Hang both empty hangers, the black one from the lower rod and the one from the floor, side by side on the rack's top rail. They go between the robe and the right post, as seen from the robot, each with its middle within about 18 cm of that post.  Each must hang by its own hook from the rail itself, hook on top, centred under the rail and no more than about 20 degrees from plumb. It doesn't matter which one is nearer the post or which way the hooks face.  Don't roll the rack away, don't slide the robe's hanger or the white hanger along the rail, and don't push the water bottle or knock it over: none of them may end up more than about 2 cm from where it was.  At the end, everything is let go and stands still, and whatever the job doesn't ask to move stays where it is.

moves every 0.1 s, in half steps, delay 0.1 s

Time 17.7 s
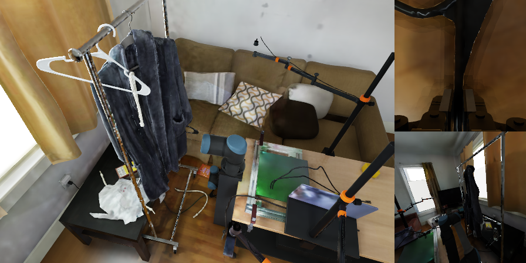C545 R550975545520597514576493435007

R469460510506496503493
R456448503503496509493
R452440501501496510493
R460428499500498508493
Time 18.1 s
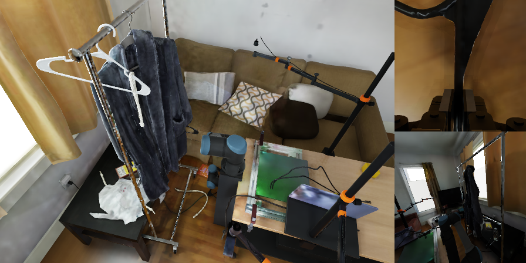C545 R543967545516597516578497437007

R473424501498500507493
R489408497496502507493
R497398497494504505493
R499388490493506507493
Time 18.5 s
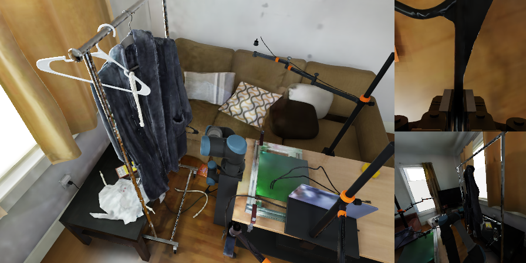C545 R540952543512598513577499437007

R495390486493508507493
R491402481494508508493
R491414481496508507493
R492434486497506506493
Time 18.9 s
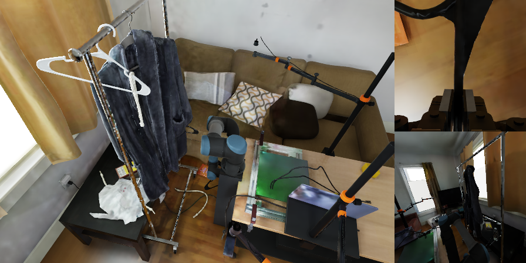C545 R538934539508599508574500433007

R495446489496504504493
R499470499
R501484504
R503496506
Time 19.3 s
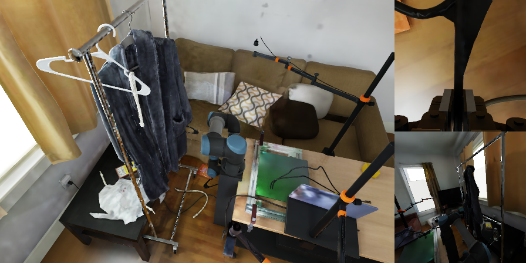C545 R537928537506600506573500432007

R503496506
R503496506
R501496504
R501498504
hold
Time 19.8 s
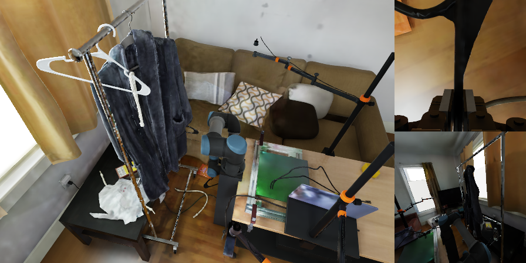C545 R537928538506600506573500432007

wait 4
R500484500
R499468501
R494438503
R490422504499500499493
R481396504496498496493
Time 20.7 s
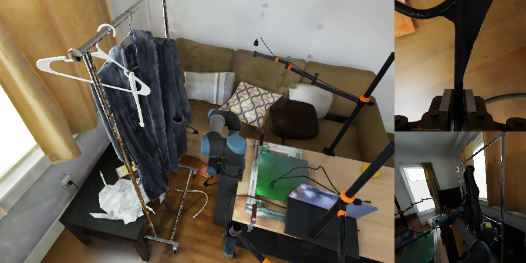C545 R536919538506600506573500432007

R477382505495498494493
R469360505495496494493
R466350505496496493493
R467342506499494496493
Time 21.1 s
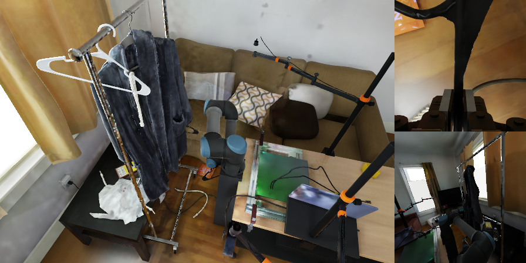C545 R532895539510599503574495433007

R474342511500494497493
R484342518504494502493
R489342524506494503493
R498344532510494510493
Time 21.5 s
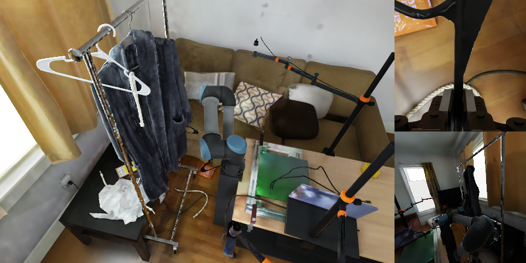C545 R528866542510599505577496436007

R502344537511494514493
R506348547515492519493
R508348553516492520493
R508352561521492525493
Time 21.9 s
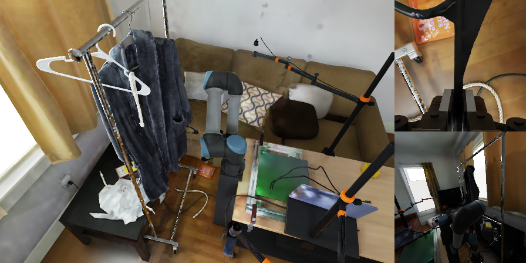C545 R529838551499599514579509440007

R507352562525492529493
R504354565529492531493
R504352565532492531493
R497352566536496532493
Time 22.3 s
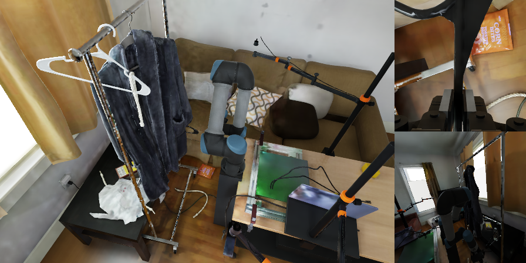C545 R530811562480593530578534447007

R492350565539496532493
R484350562540498534493
R480350560540498534493
R473350556539498535493
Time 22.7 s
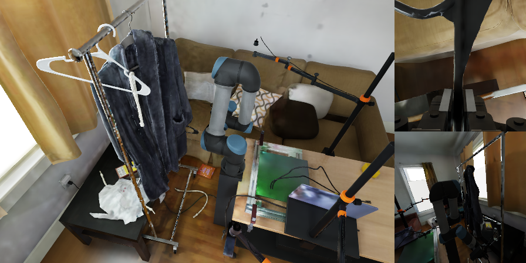C545 R528784574461577551569561460007

R472348554539498535493
R472346549537496536493
R473344544537496536493
R474340533536492538493
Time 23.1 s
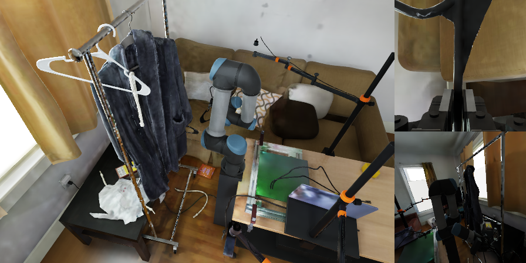C545 R522752584443548567550584482007

R472338526534488536493
R474338511531480536493
R473338501530476535493
R475338482527472535493
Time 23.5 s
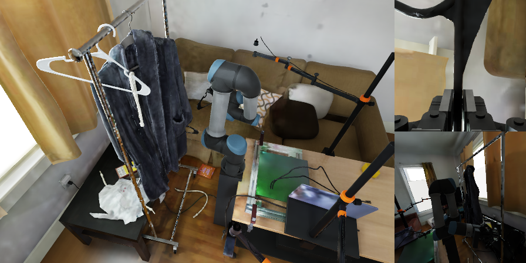C545 R517727585429524566533594502007

R474340472524468535493
R479342457522464532493
R482344451520462530493
R488346440518462527493
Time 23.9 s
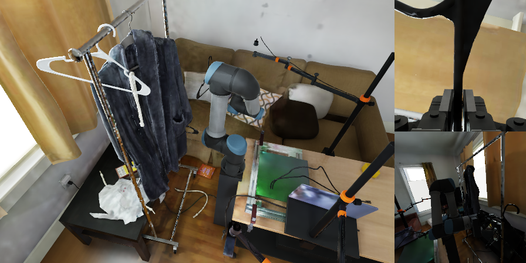C545 R513698578414498551510597521007

R492348436515460524493
R494352426514458520493
R495356422512456516493
R498362414510452510493
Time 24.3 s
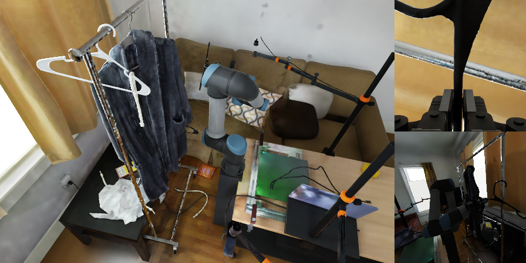C545 R511671566405482526490595529007

R500364409508450506493
R501370402504448502493
R503372398503448497493
R505376394502448493493
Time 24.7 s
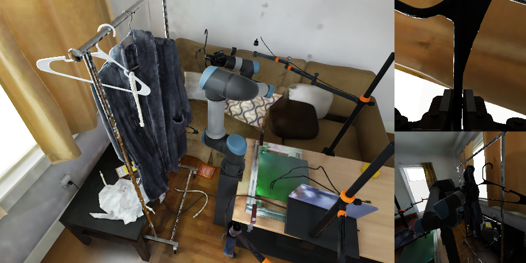C545 R511645546403480490478594526007

R506376393503448492493
R503378398503448489493
R499378405503448489493
R488388426506454489493
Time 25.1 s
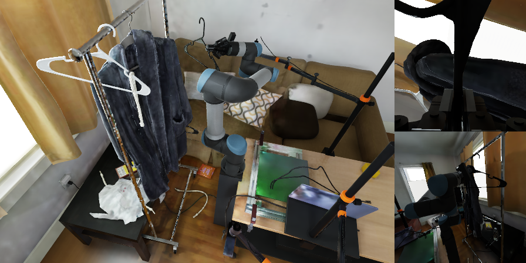C545 R512625530408486463477595522007

R482398443507458493493
R464404468511464498493
R452404482511464500493
R431406497513466505493
